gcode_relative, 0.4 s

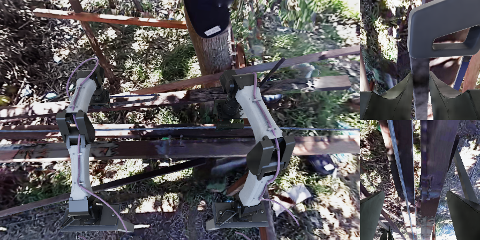R 340 -216 950, 4 -3 -100, -100 1 -4, 86. L 530 328 816, 14 21 -97, 98 10 17, 21. Camera -96 -25 1648, 53 -4 -84, -2 -100 3

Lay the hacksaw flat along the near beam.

T1 G91 G1 X0.0 Y0.0 Z0.0 A0.0 B0.0 C0.0 S86.9
T2 G91 G1 X0.0 Y0.0 Z0.0 A0.0 B0.0 C0.0 S0.0
